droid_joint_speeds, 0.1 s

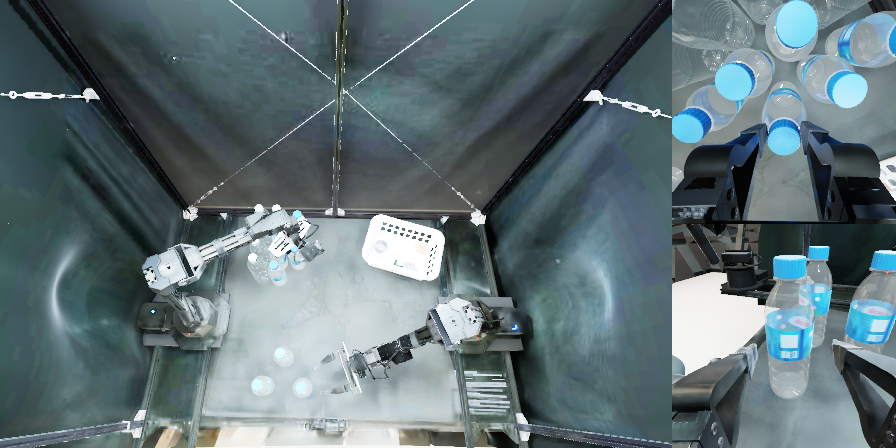R joints 19 28 36 0 -65 -1, -193 39 108, -35 94 0, 94 35 2, 63. L joints 33 7 2 -1 80 73, 215 143 177, 1 -2 -100, 76 -65 2, 28. Camera -230 13 1252, 45 -1 -90, 1 -100 2

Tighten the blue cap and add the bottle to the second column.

[0.01, 0.02, -0.01, 0.00, 0.00, 0.00, 0.00, -0.01, 0.02, -0.02, 0.00, 0.00, -0.01, 0.76]
